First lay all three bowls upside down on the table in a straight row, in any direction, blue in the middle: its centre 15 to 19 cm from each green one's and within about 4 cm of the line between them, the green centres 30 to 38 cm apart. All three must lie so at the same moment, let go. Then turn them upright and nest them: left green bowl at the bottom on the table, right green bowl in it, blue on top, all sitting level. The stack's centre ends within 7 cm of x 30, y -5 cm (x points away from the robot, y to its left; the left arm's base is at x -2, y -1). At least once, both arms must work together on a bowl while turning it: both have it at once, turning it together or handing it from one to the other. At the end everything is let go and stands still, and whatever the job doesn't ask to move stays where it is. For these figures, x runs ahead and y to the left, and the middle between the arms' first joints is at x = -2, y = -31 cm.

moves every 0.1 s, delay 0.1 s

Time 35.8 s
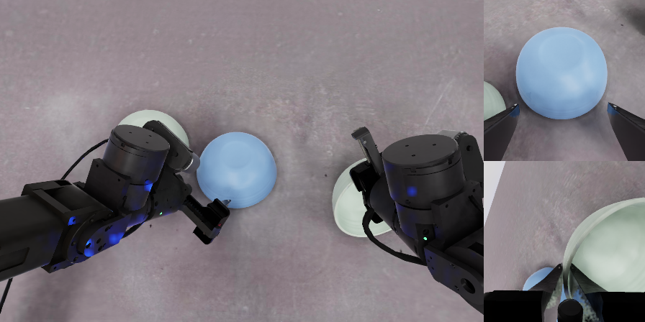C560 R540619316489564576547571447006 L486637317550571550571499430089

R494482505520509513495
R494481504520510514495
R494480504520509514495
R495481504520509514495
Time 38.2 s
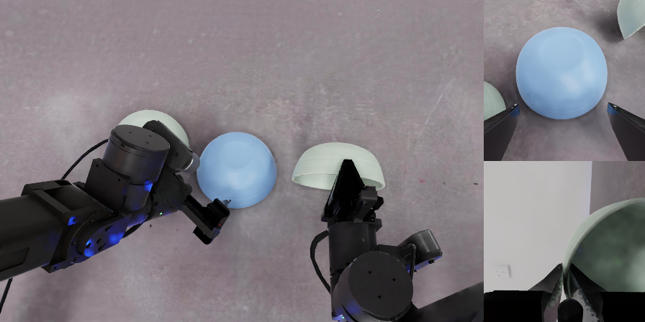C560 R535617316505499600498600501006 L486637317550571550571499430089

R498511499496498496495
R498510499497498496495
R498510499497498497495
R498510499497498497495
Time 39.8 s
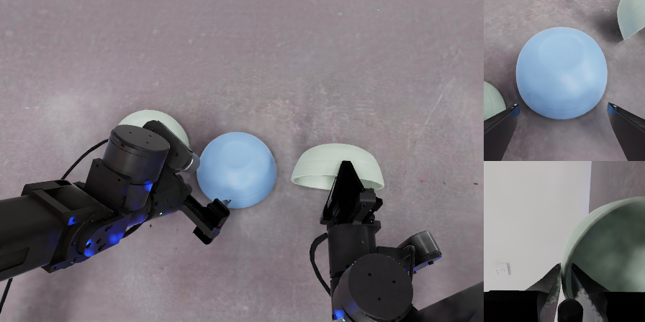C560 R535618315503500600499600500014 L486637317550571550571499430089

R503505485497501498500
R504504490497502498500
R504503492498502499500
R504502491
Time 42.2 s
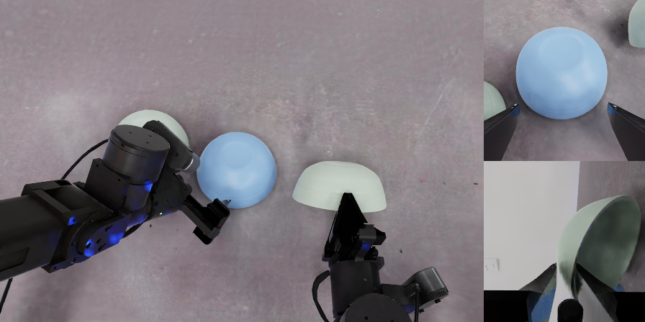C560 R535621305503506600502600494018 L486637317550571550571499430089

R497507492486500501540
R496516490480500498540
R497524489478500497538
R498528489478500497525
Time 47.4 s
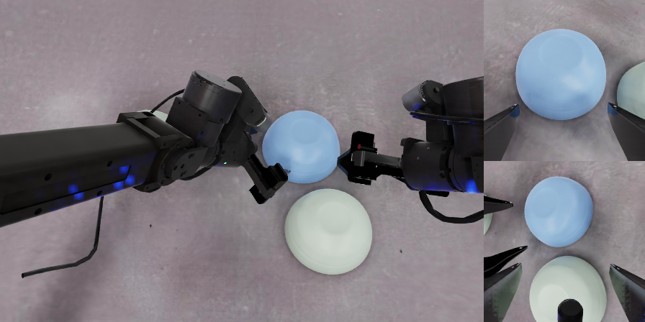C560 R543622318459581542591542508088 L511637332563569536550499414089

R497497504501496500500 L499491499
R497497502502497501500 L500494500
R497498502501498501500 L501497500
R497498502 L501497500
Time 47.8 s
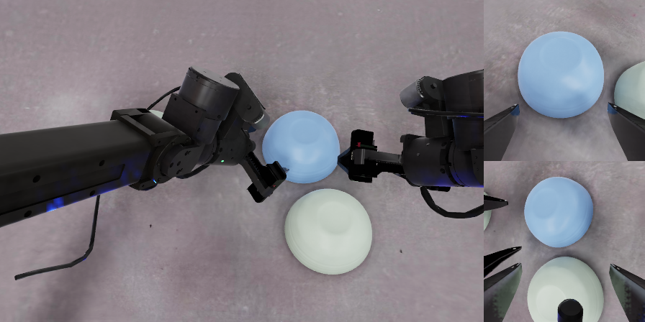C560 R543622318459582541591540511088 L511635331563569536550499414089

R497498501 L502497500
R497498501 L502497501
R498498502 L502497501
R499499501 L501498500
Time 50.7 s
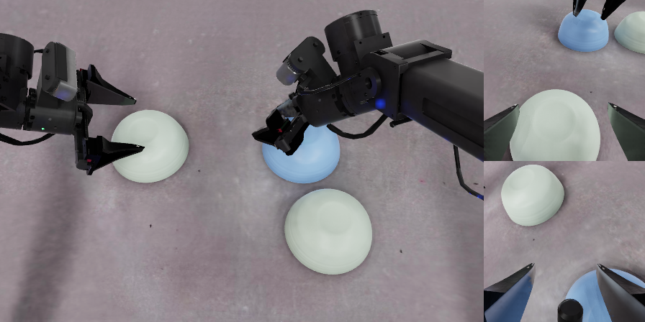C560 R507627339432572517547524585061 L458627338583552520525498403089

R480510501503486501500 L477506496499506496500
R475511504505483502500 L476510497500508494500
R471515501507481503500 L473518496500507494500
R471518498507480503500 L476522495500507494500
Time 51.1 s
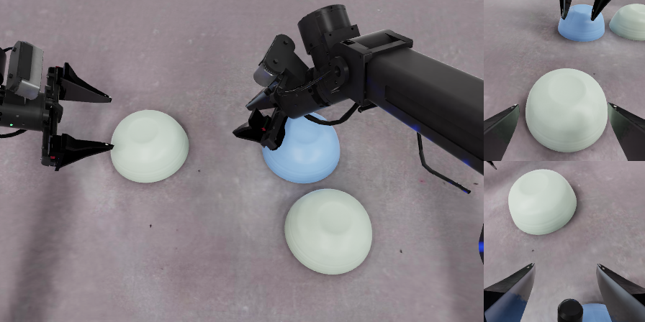C560 R498631342429569509529517594061 L446630339586549515518499402089

R475516497506482503500 L488525495500507494500
R481515495504486503500 L496525495500506495500
R485512494503489502500 L499522496499504496500
R488510495502491502500 L499516497499503496500
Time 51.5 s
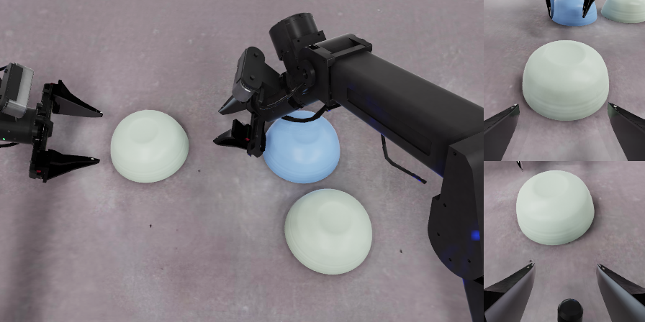C560 R489636343425566501509508599061 L441640339589544509510500401089

R489510495501492502500 L500507497498502497500
R490510495500493502500 L501501496498500498500
R491509495500494502500 L502499497
R492508494500494501500 L502499497498500498500
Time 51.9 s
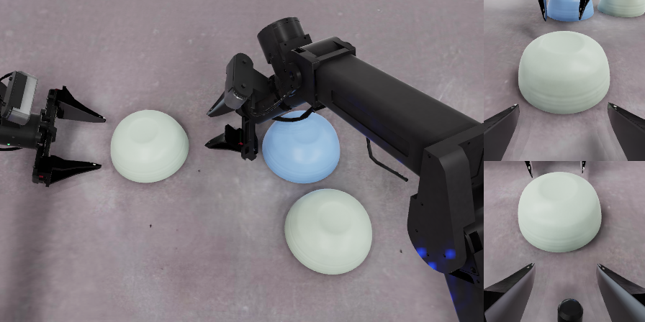C560 R485638343424565497500504600061 L441643339590543508508501400089

R493507495500494501500 L502499497497500498500
R494508494499495501500 L501499497497499498500
R494509494499495501500 L501501498
R495508495499496501500 L501501498
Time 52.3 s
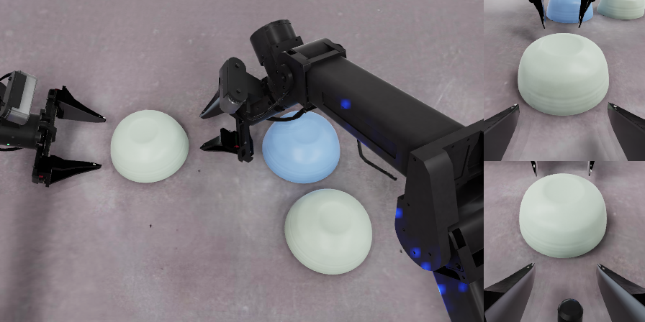C560 R483640343423564495493500600061 L441642339590542507508500400089

R497505495498497501500
R499504495497499500500
R500504495497499500500
R500504495497500500500
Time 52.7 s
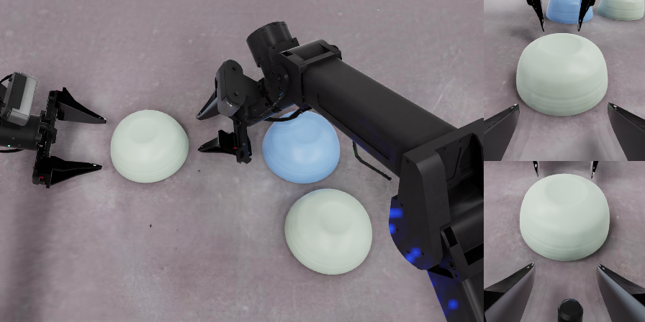C560 R482641342423563494491499600061 L441643338591542507508499400089

R500504495497500500500
R500503496
R499501498
R500501498
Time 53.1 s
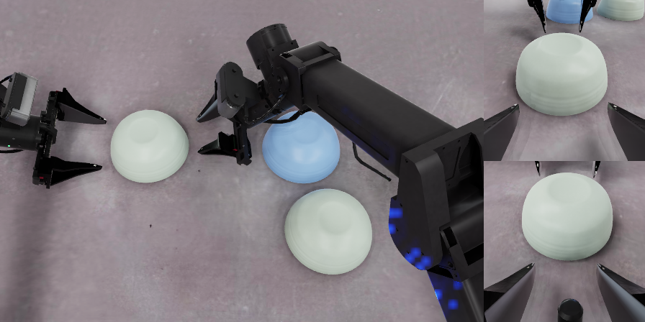C560 R481641342423563492490500600061 L441643338591542507508499400089

hold
hold
hold
hold
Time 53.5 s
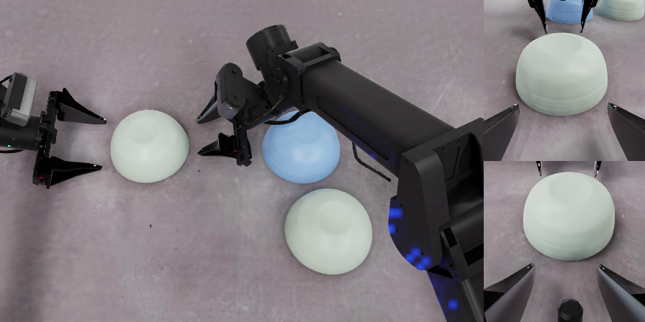C560 R481641341423563492490501600061 L441643338591542507508499400089

R497509502 L501509501500500499494
R493517504499500500500 L502519503500500498494
R488516503 L505519502
R486509500 L509511502
R482500500 L516503503
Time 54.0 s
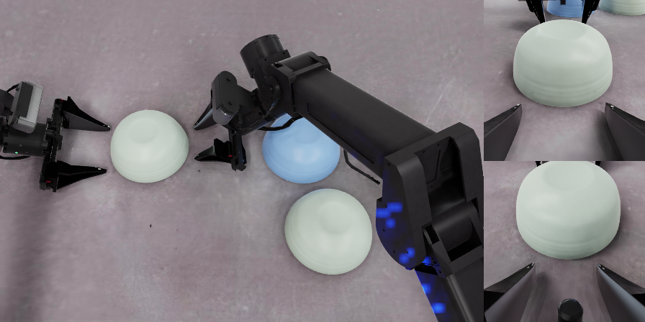C560 R479647341423563490490503599061 L442648339591540508509498400083

R480499501 L520502503
R486501501 L515503502
R489502498 L511503502
R488502496 L512502500
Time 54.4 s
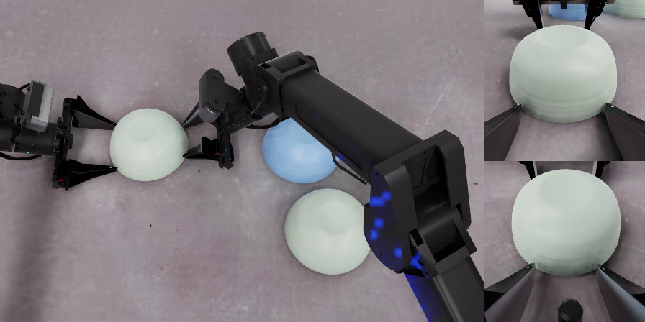C560 R475646343423563492491502600061 L446648340591540509511498401084

R486502495 L514502500
R486502495 L514502499500503501500
R487502494 L514502499500504500500
R487502494502498501500 L515495499500504500500
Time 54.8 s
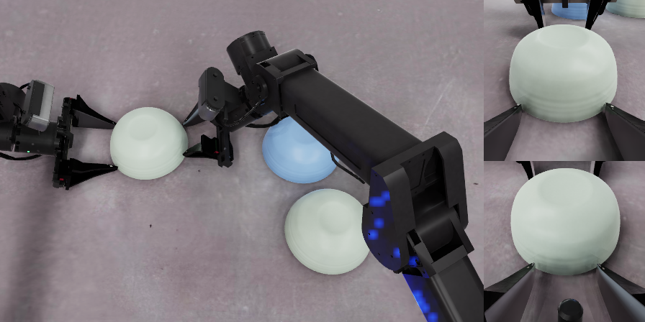C560 R475646343423564492492503600061 L446648340591541510512498401084

R487502494502498501500 L516488499501504500500
R487501494502497501500 L518481499501503499500
R488502494502498501500 L520474499500503497500
R488501494502497501500 L522473498500503495500
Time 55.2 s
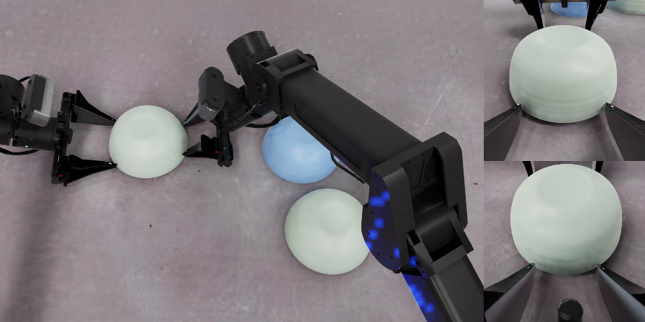C560 R475646343423564492493503600061 L446645341589545510511500401084

R489501493502497501500 L523475498499503494500
R489501493502497501500 L523476498499503494500
R490501493502497502500 L524477497499503494500
R490501493502497502500 L525477497499503494500
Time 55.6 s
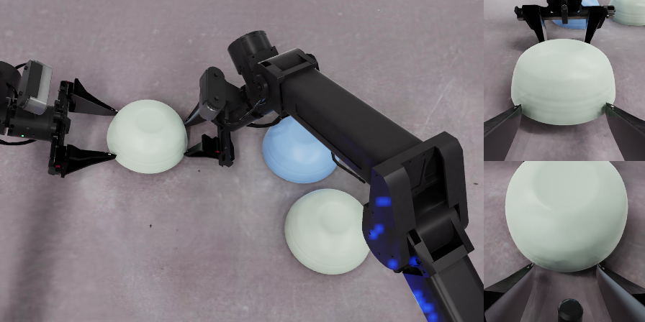C560 R475646344424564493493503600061 L447639341589545510511500401084

R491500493501497502500 L525478498499503494500
R492499493501497502500 L526481498499503495500
R492498493501497502500 L526484498499503496500
R495498494501497502500 L527486498499503498500
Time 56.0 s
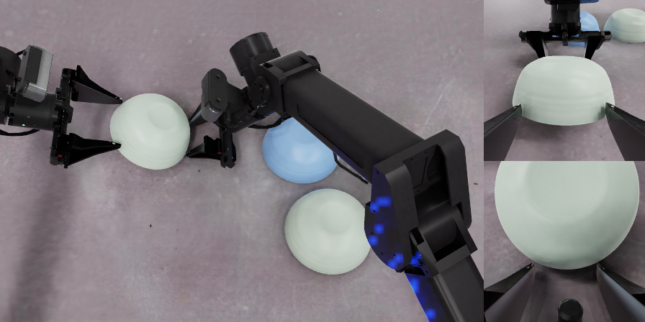C560 R476647344424564493493503600061 L452631341590542510511500401084

R497498494501497502500 L527491498498503499500
R499497494501497502500 L526494498498502501500
R502497495 L524497499498502503500
R504497496 L523499500497501504500
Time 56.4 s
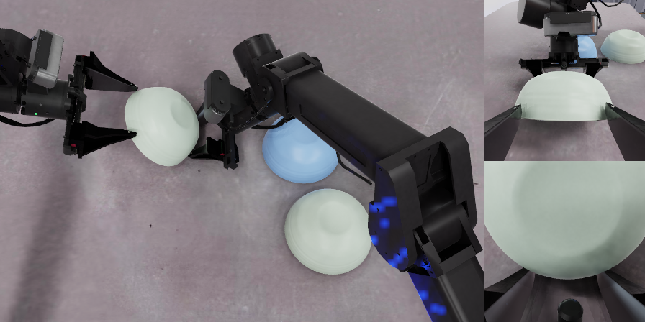C560 R477647343424564493492501600061 L460623342593537509510501400084

R506497497 L520501500497500504500
R505497498 L516503501498500504500
R503497499 L513505501498500504500
R501498499 L511506501499500504500
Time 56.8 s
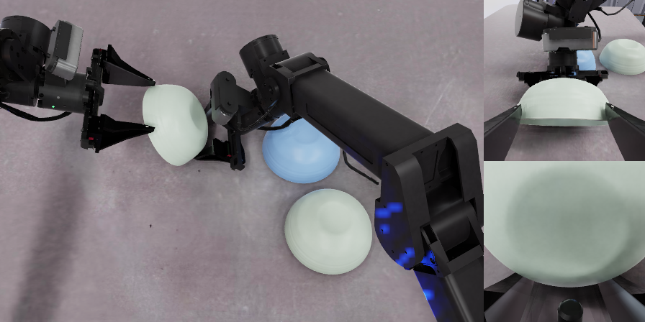C560 R479647342423563492490502600061 L467620342593537508509500400084

R501498499 L510507501499500504500
R501497499 L509507501499500504500
R501497499 L509507501499500505500
R500498500 L509507501499500505500
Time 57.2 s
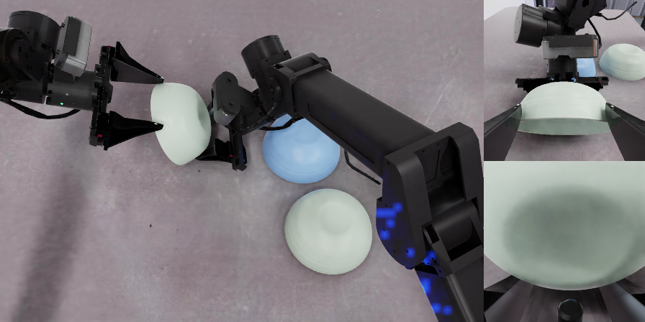C560 R480647342423563491490501600061 L470619342593536507508499400084

R500497500 L508507501499499504500
R500497500 L504507501499499504500
R500497500 L502508501499499504500
R500498500 L501509500499500504500
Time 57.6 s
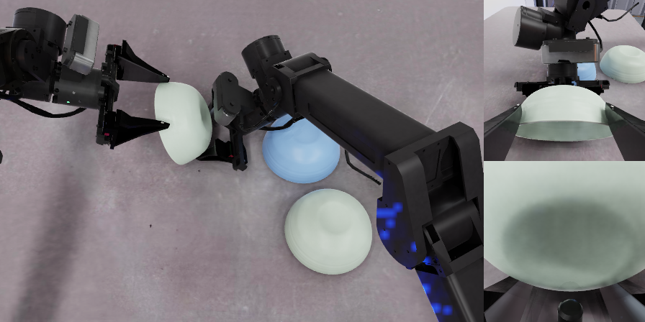C560 R480647342423563491490501599061 L472618342593537508509499400084

R500498500 L501509500499500504500
R500498500 L501509501499500504500
R500498500 L501509501500500504500
L501508501500500504500
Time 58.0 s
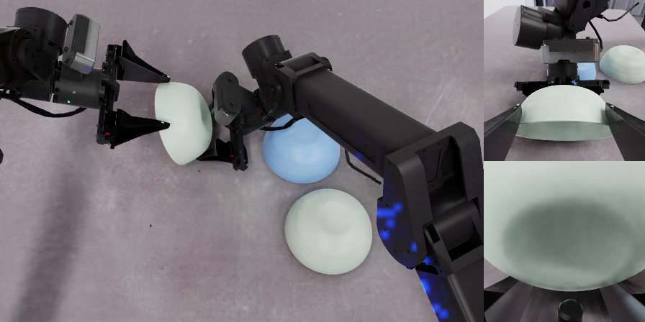C560 R480647342423563491490502599061 L472618342593537507509499400084

R499498500 L500508500500500504500
R499498500 L500508500500500504500
R499498500 L499507501500499503500
L499507501500499503500
L499507500499499503500
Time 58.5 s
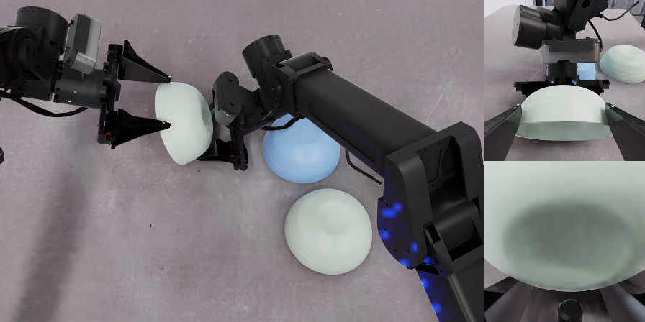C560 R480647342423564491490502599061 L473618342592537507508499400084

R498498500 L499507500499499503500
R499499500 L499507500499499503500
R499499500 L499507500499499503500
R499499500 L499507501499499503500
R499499500 L499507501499500503500
R501499500499500500528 L509507501499500503500
R503499500500500500528 L518508502500499503500
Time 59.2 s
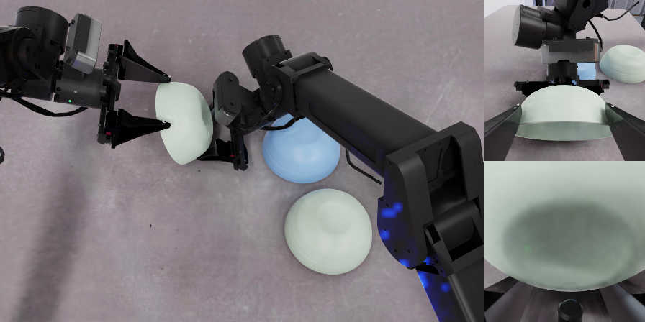C560 R480647342423563491490503600067 L473619342592538507508499400084

R506500502502499500516 L523507502
R508501503 L516508504498498503500
R507500502 L510509504497497503500
R505500501 L504510503497497503500
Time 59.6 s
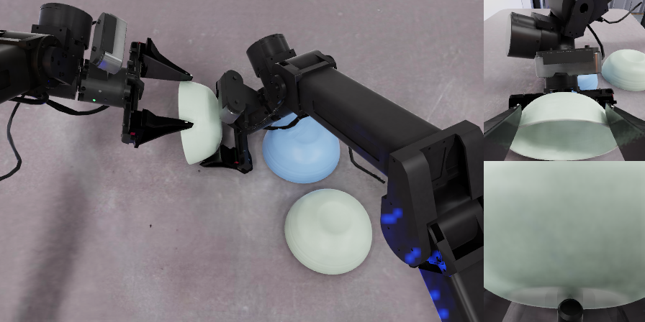C560 R482647342423563491491503600088 L481618342593537507507501400084

R503500500 L504510502497498503500
L504510502498498503500
R502501500 L505510502498498503500
L505511501498498503500
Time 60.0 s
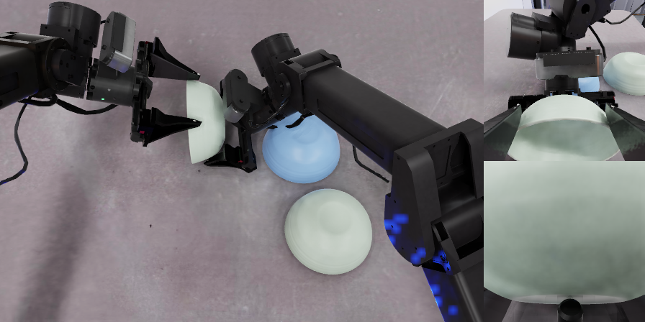C560 R484647343423563491491503600088 L484618343593537507507501400084

L506511501498498503500
R499500498 L506511501498498503500
R498499498 L504510500498499503500
R497499498 L501510500497499503500
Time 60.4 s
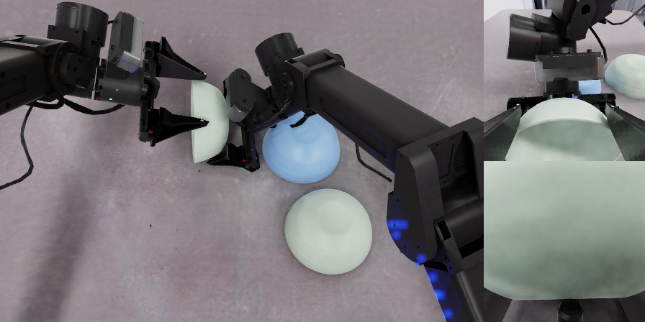C560 R485647343423564492491503600088 L486618343592537508508501400084

R496499497 L500510500497499503500
R496499497 L500510500498499503500
R496499497 L500509499498499503500
R496499497 L499509500498499503500
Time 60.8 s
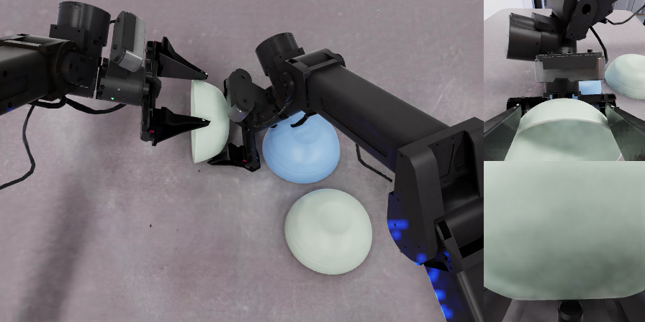C560 R485647343423564492491503600088 L487619343592538507508501400084

R497500497 L499510500498499503500
R497499498 L500509499498499503500
R498499499 L499509499498499502500
L499507499
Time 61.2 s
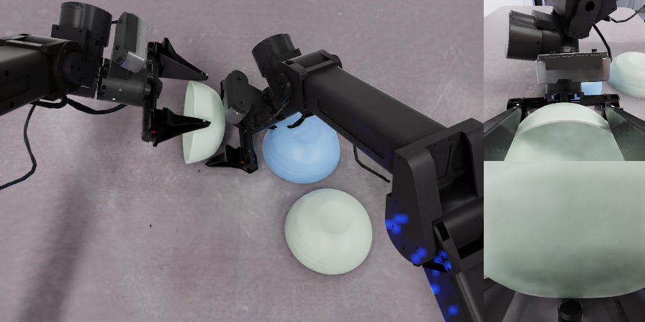C560 R483647342423564491490502599088 L487620343592539507508500400084

R504500503 L498504500
R504500503 L498504500
R504500503 L498504500
R504500503 L497504500
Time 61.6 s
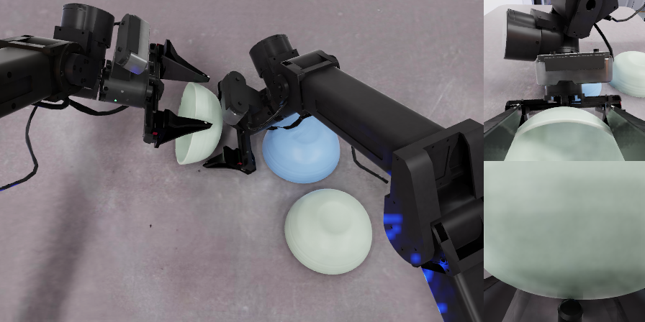C560 R483647342423563490489502599088 L487620343592539507508500400084

R503501503 L496504500
R503501502 L496504500
R503501502 L497504500
R502501502 L497503500
R502503501 L496504500
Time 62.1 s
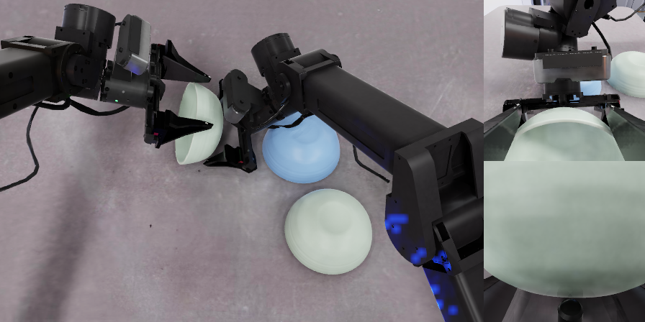C560 R483646342423563491490502599088 L488620343592539507507501400084

R502503500 L496504500
R502503500 L496504500
R502503501 L496503501
R502503500 L496504500
R502502500 L496504500
R501502500 L496504500
R501503500 L497501500498498501505
R501502500 L498498500498498501505
R501502500 L500487500
L500476501
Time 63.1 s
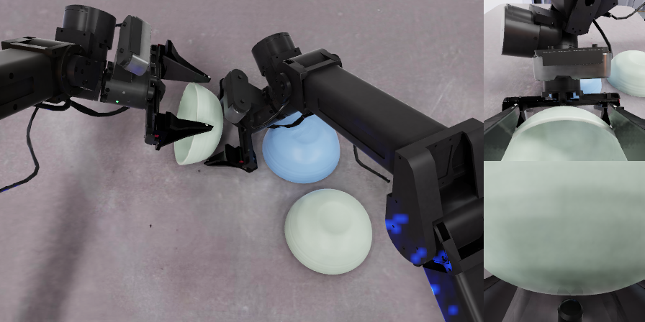C560 R483646342423563491490502599088 L487621343591540508508500400089

L496469499
L493462498502502495500
L482463497504503494500
L471468496505503493500
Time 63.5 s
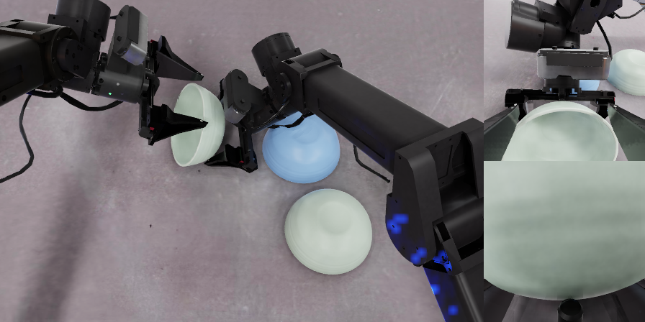C560 R484646342423563491490502599088 L484618343588547508512495401089

L477474496505504492500
L480477491502499492500
L478480486499494492500
L482480489499494493500
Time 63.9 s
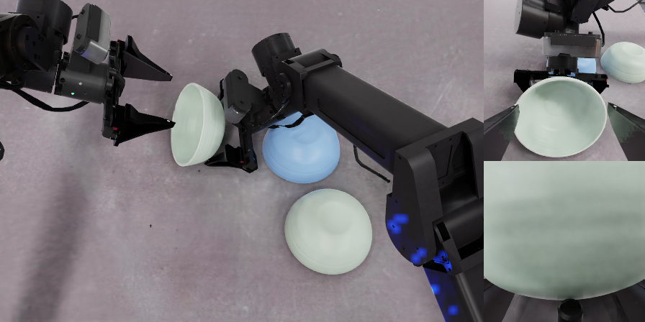C560 R484646342423563491490502599088 L472617340587548509515492402089

L491487486499492493500
L500497478498490494500
L503494485500492494500
L509491491501492494500
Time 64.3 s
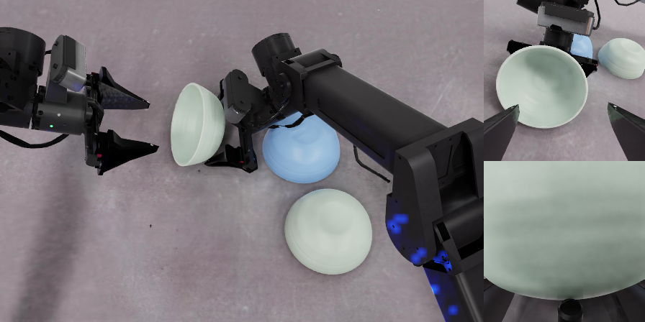C560 R484646342423563491490502599088 L467621332585550517529482406089

L514492491501492494500
L516491491501493494500
L512486497502496494500
L513483501503497494500
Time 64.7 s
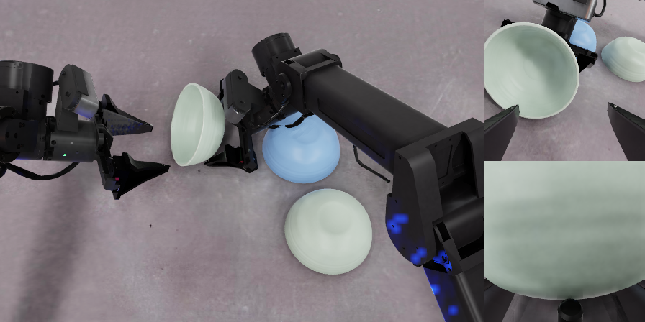C560 R484646342423563491490502599088 L469626326582552524541477412089

L515482502503497494500
L516481502503498493500
L514480503503499493500
L513481502503499494500
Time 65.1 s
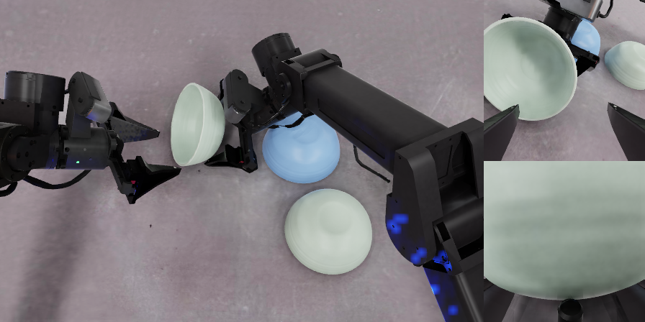C560 R484646342423563491490502599088 L472628326580553528547474416089

L513480502503499494500
L514480502503500494500
L512480502504500494500
L509480502505502494500
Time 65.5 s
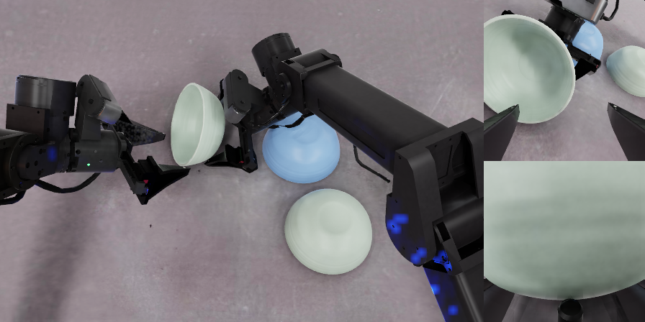C560 R484646342423563491490502599088 L475628325578554530551471419089

L507479503506503494500
L507479503506504494500
L507479503506504494500
L507479503506504494500
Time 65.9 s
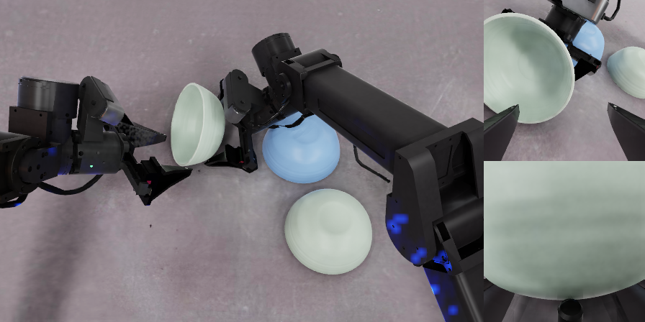C560 R484646342423563491490502599088 L475628325578554531552471420089

L506482502505503495500
L504489501503502497500
L502494500
L501497500
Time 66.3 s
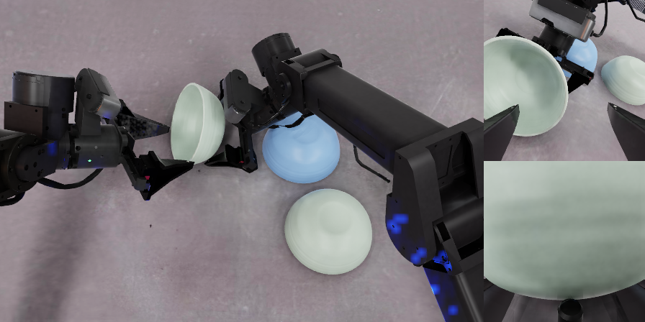C560 R484646342423563491490502599088 L477624326581550531549472417089

hold
hold
hold
L507505503498497506460
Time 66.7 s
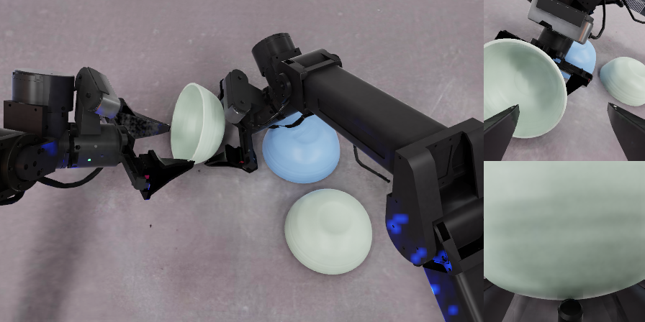C560 R484646342423563491490502599088 L477623326581549531548472417089

L515511506496495512460
L518516508495493517460
L516520509493491518460
L510516507495492514460
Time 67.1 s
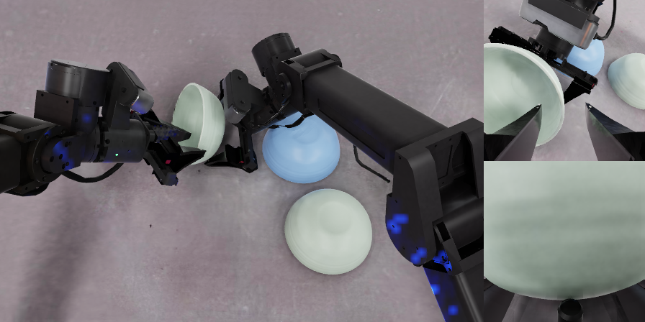C560 R484646342423563491490502599088 L484626328572561533556478420035

L505513505496494510474
L501508503497497506493
L501503502499499503495
L500501501500499501495
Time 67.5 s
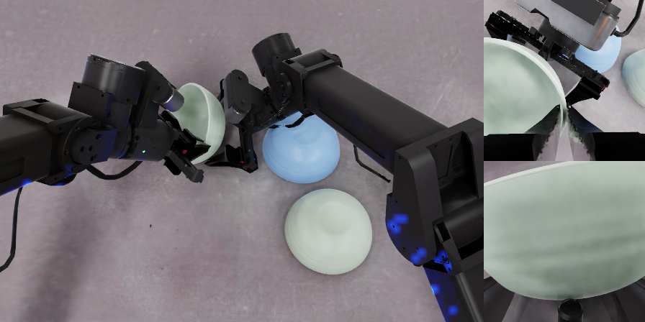C560 R484647342423563491490502599088 L486630329563570534562481424006

L500501501501499501495
hold
hold
L491494498500500502495
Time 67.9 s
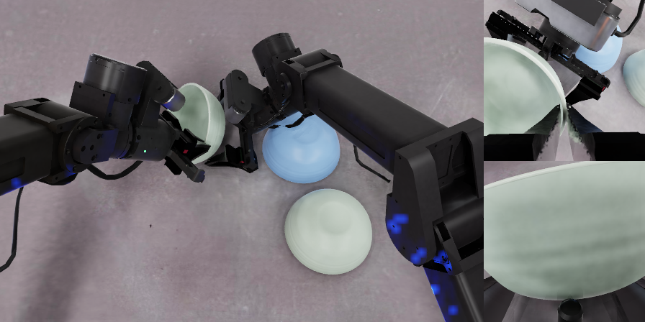C560 R484647342423563491490502599088 L486630329562571534563481424006

L483487495499500504495
R509488500 L476488490497499508495
R519476501 L475494486497499512495
R516478501 L482500489497499510495
